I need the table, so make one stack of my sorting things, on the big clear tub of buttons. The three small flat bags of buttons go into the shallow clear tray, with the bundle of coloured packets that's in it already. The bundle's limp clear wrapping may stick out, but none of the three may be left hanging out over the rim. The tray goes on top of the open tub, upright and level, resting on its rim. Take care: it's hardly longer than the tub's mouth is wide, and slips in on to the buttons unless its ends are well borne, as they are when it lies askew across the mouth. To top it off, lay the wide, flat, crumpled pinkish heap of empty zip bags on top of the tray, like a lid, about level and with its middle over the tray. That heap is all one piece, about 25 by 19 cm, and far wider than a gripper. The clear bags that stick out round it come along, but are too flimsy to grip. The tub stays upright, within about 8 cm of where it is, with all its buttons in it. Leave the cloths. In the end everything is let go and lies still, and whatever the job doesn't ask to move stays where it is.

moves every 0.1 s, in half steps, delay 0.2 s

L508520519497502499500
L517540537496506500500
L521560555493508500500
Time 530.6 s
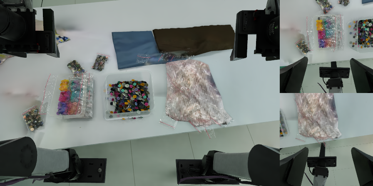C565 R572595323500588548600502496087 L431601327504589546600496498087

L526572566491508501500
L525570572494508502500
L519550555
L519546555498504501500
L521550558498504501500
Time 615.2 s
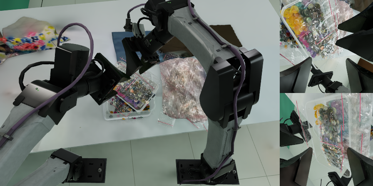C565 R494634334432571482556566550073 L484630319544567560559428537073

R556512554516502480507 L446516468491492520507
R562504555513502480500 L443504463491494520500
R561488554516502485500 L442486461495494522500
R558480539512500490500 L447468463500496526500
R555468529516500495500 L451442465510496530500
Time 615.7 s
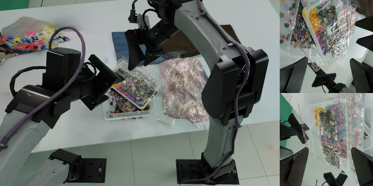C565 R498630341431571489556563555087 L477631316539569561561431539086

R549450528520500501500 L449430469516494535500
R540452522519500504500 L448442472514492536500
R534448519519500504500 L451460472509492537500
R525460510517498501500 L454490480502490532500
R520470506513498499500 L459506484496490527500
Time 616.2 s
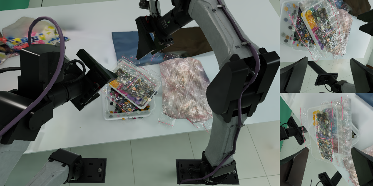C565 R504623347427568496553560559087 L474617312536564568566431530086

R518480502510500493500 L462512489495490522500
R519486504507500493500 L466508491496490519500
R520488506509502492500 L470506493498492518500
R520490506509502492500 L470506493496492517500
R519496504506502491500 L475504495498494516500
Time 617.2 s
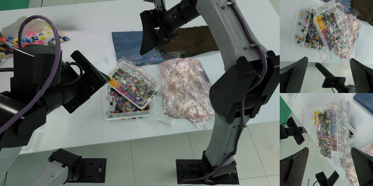C565 R507618348426568500552557563087 L468616310525568569573440533086

hold
L503498501
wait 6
R521508499496508498500 L507502503497496499500
R543514496495516496500 L509506506491494501500
R568524492490528492500 L511510510487488501489
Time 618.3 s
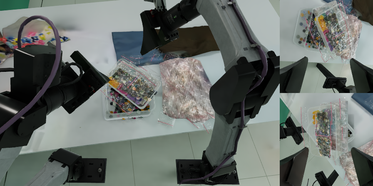C565 R507618348427569500553556564087 L468616310524568569573440533086

R582528490489534490500 L509518513482482505489
R571526499495532492500 L504524509480480506493
R570530505495532492500 L501526509478478507491
R572534504493534490500 L500524507477476508492
R567534504492532491500 L499522506478476507495
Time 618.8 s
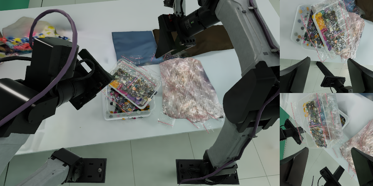C565 R521620345431572507565558549087 L472618312521573564574445539075

R573532503493532490500 L499522506478476507491
R575532502493534490500 L498526504477476508491
R568532499493530490500 L498526504477478508495
R573534498492532488500 L499528503477478508491
R577536501492534488500 L498528501475476509491
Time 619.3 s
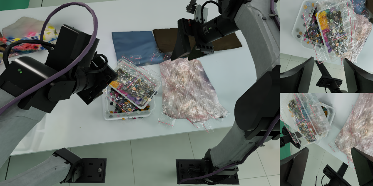C565 R536625343438576516577556530087 L474621314513581557571452552060

R571536499491532489500 L499526498478478510495
R575538499491534489500 L499528498476476511491
R575542499491534489500 L496530498473476513492
R567540497491532489500 L494528499474478512495
R568548499495524492500 L492530495474478512492
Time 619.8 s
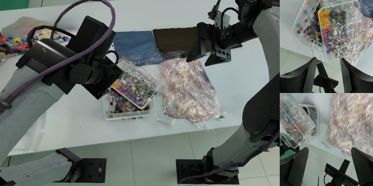C565 R551629342446581523584553510087 L477624316506588548567461563047

R568554499497516492500 L491530489474478512493
R559552500498512494500 L490526488477482512495
R556558502500506496500 L488532489482486512500
R545562504 L486538485486488511500
R542568502 L486538485489492509500
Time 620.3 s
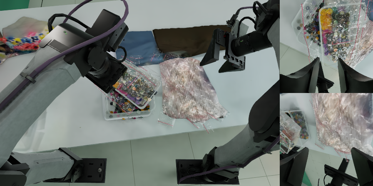C565 R565635340453584528586550494087 L480627318500592539562470573037

R535570503496494498500 L484542486489492509500
R525564503497494499500 L484544486488492510500
R520560501497494499500 L485540491489494509500
R517556501 L486538493491494508500
R516554502 L486540493493494507500
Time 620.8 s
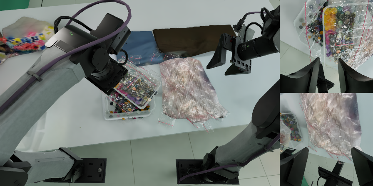C565 R572640340455584530587549494087 L480630317498593536561473575037

R514554500496496500500 L487540494493494507500
R513554499494496502500 L488536496494494506500
R512552497494496502500 L489532498494494506500
R511552498494498502500 L488532496494494506500
R508546497495498503500 L490530495494494506500
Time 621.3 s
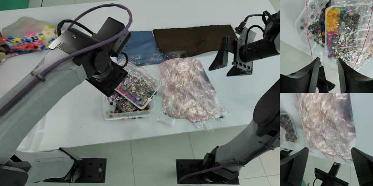C565 R575643341455584530587548495087 L479632317498594535561474575037

R502542496495498503500 L487528494494494506500
R500540496495496503500 L487526494494494506500
R498540497495496503500 L487526494494494506500
R498540497494496502500 L487524494494494506500
R498540497493498504500 L490520495496494505500
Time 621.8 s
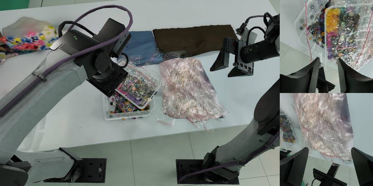C565 R576644341455584531588548495087 L479634317497594534561474575037

R498534497495498503500 L493512500498496504500
R497518499 L496508500
R498504501 L497504502
hold
hold
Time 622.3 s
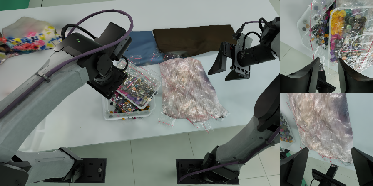C565 R576650340454584527587549495087 L478636316495594533560477577037

hold
R496498498
R497496499
R497496499
R497496499
R498496501
R498496501
R498496501 L500516500500500500494
R498496501 L501530502500500500494
L503530501
L504524507
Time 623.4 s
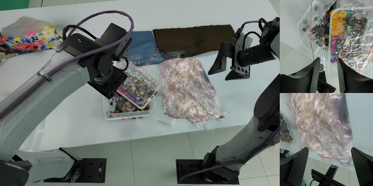C565 R576650340454584528587549495087 L478638316494595532560478577033

L507520510
L507520510
L505514508
L505512508
L504512507
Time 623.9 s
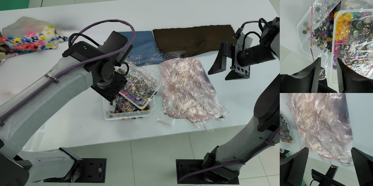C565 R576650341454584528587549495087 L478643316494595531560478577032

L504516507
L504518507
L503512505
L503506505
L502500503
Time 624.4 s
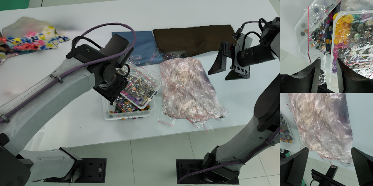C565 R576650341454584528587549495087 L479646317494595532560478577032

hold
hold
hold
L502500503500500500489
L502500503500500500489
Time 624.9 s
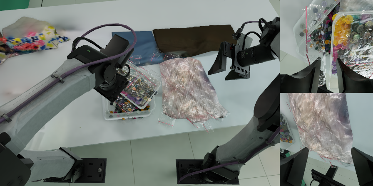C565 R576650341454584528587549495087 L479647317494594532560477577032

L502500503500500500473
L502498503500500500479
L502498503502500499492
hold
hold
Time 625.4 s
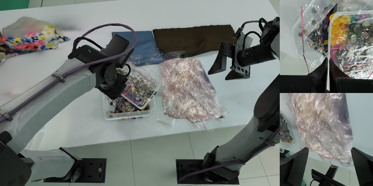C565 R576650341454584528587549495087 L479647318495594533560477577002

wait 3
L500484500
L500470500
L496460498500502500499
L494452494
L491458489502508499499
L489468486502512499499
L490472488503512498499
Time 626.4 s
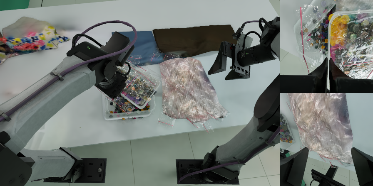C565 R576650341454584528587549495087 L479645317494595531560478577002

L492478491504508495499
L495484492506506494499
L496490491506504494499
L499496491506504494499
L502496496506504494499
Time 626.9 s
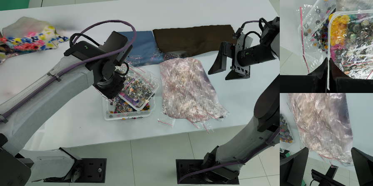C565 R576650341454584528587549495087 L477644316493595530563481575002

L501500497506504494499
L502498499504504495499
L502496499504504495499
L502496499502504496499
L501496497502504496499
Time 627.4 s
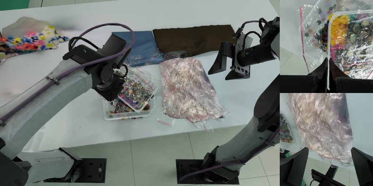C565 R576650341454584528587549495087 L477645315494595531563480575002

L502496499502504496499
L502494499502504496499
L501494497
L502494496
L502494496
L503494498
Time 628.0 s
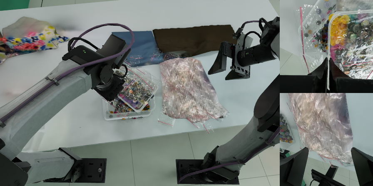C565 R576650341454584528587549495087 L477646315494595532563479575002

L504494500
L503494501
L503494501
L503494501
L503496501
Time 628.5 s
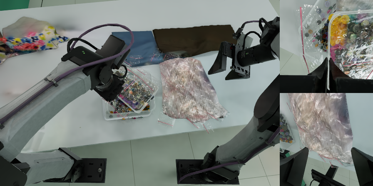C565 R576650341454584528587549495087 L477646315495595532565479573002

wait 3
L501500502
L501504502
L501504502502498499521
L501504502502498499521
L501504502502498499515
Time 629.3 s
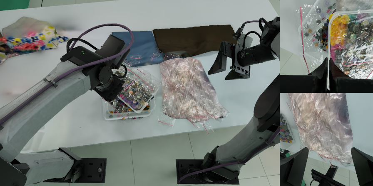C565 R576650341454584528587549495087 L477645315496595532564478573004

L500508500
L500512500
L500512500
R474504500498500497489 L500496493
R448508500497498495489 L500478486
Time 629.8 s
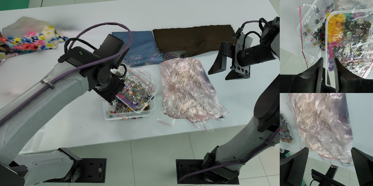C565 R576650341454584528587549495087 L477644315497594534564476573022

R422512498494498494475 L501462483
R412520493492498491482 L501446480
R431524492491504489489 L499446479
R436528494491506489482 L494446473496500505500
R436528496490508488482 L490444470494500506500
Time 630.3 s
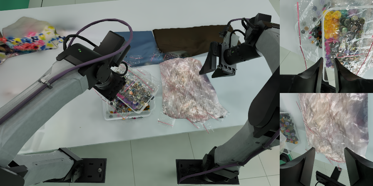C565 R563649341454585526588548499059 L479640315498594535562474574022

R441528498492506488489 L490446470494500506500
R436528496492506488482 L487450473494500506500
R434528497491506487482 L486456471493500507500
R441526498493506485489 L487462473493502507500
R437530498493506485485 L488472477494502506500
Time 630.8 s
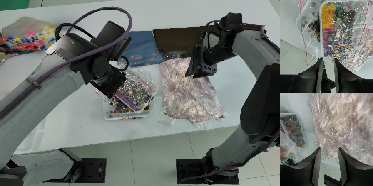C565 R548651341457587522589545498029 L480631314499594535562473574022

R444534498493508485485 L489486479494502509500
R448536498491508487491 L488492482495502508500
R457542497492508488500 L490490485495500508500
R470548498493508490500 L490490488497500507500
R478552500493508490500 L490490488497500507500
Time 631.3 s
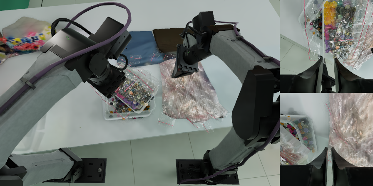C565 R533652341460589521591541499007 L480628312499594534562474574022

R486554497492506491500 L490494492497500507500
R489554498492506491500 L490498495
R492556495491504489500 L493500497
R493556493491504489500 L496502500
R495556492491504489500
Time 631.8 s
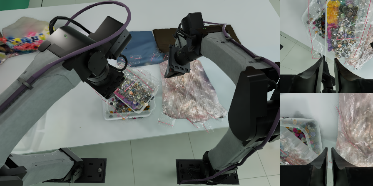C565 R527653342460589522591541498007 L478627310497594533563476574022

R495556492492504491500
R496556493492504491500
R501552494492502491500
R506548494492502491500
R509546492492502491500
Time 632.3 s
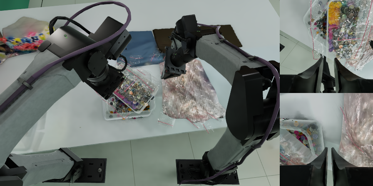C565 R523655342460589522591541497007 L478627310496594533563477574022

R509544492492502491500
R509544492492502491500
R509544492491502489500
R509538492492502491500
R506524494496502493500
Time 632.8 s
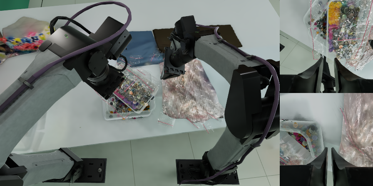C565 R524657342461590521591540496007 L478627310495594533563477574022

R503508498
hold
hold
hold
hold
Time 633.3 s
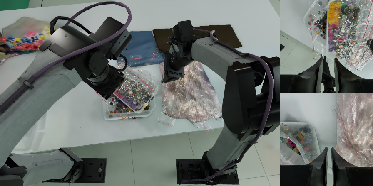C565 R524661341465592519593537494007 L478627310495594532563477574022

hold
R494514499
R492532498
R492548498
R493556500
R496550505
R497540507
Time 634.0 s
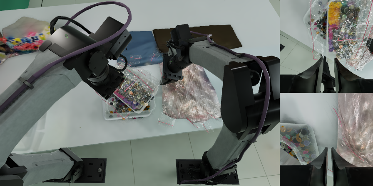C565 R523666340465592519593537495007 L478627310495594532563478574022

R498528508
R500524507
R499518506
R499512503
R514508500
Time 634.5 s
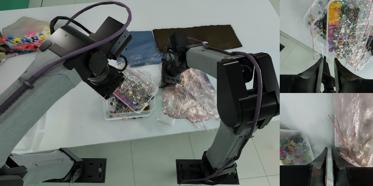C565 R523672340465592519593537495007 L478627310495594532563478574022

R529508498
R542508499
R551506498
R558506498
R559506493
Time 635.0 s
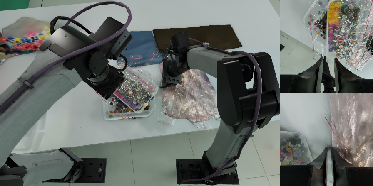C565 R525673341464591520592538494007 L478627310495594532563478574022

R563506490500494496500
R563506488500494496500
R567506485498494494500
R566506484497494492500
R553506482497494492500
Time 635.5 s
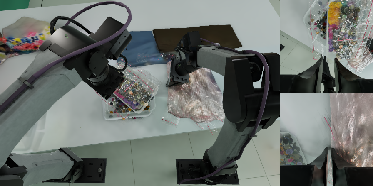C565 R532673342461590521591541493006 L478627310495594532563478574022

R540506481495494492500
R526480478495496492500 L526498514
R524454478495496492500 L552494526
R522432479495498492500 L573494536
R518408488497498495500 L578496535
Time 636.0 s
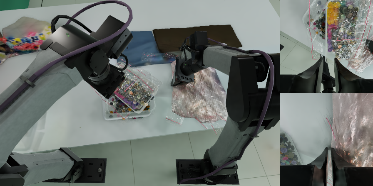C565 R537673343461590522591541495006 L480626312496594533563477574022

R514394500 L573496536
R513412499 L547498525
R536428489501498502515 L545502521501500502504
R558436484500498504515 L548504519500506500500
R565436486503500508509 L555502522502508499500
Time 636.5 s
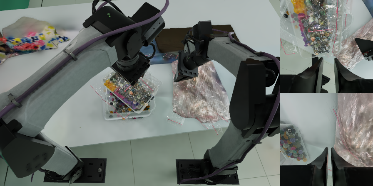C565 R538662342464591521592538494009 L497625320499594534564475573022

R571436492508498512523 L554506520502516496511
R571440492510494515523 L551508517505522492511
R578446492509492518514 L552506518507530488506
R552452492508492516500 L548502515507526488500
R549456492508490516522 L554504517506528487510
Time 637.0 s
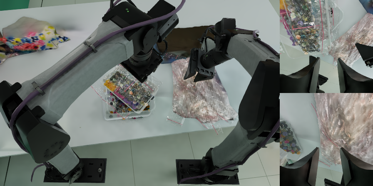C565 R553657341463590522591540490043 L505626325502594535568473568036

R553462490506490517522 L561504518506532484510
R567462490508490519514 L569506522507536481506
R554472491504494517500 L559502517506528484500
R551482486503492519521 L565502520510532482510
R551486484502490522520 L575502523510538479510
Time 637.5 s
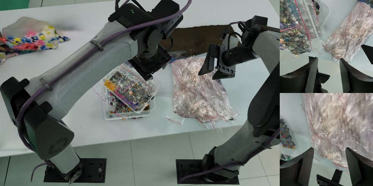C565 R568652342459587528589545491065 L512627328513592536575467557045

R546484490504490521512 L573502524511536481506
R542502487504494517500 L584504527512542478510
R521518489503492515500 L593502530514548474510
R505530490503492515500 L603500534517554470516
R496542493501494513500 L607500536517556468511
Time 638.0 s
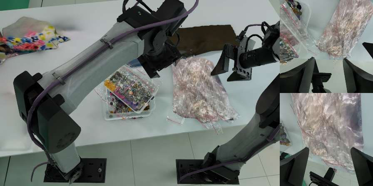C565 R580654341454584529587550493085 L521630332526590536581460542061

R496530493502496511500 L600504533519556466516
R498516497504496509500 L594506532518558465510
R498502501505498508500 L585524528518550469510
R497498499504498509500 L580542527516540473500
R496498498504498509500 L558534524513526480500
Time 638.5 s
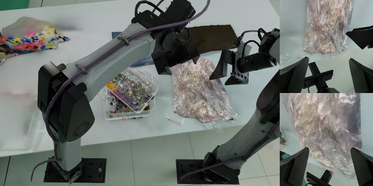C565 R581660340452583527586551494085 L536634337548582530583446515084

R495498496502498511500 L538554514507518486500
R497498495501498509500 L524568508505512490500
R497500495500500507500 L519578504503510491500
R495498496 L518574505503508491500
R495498496 L517562508505508490500
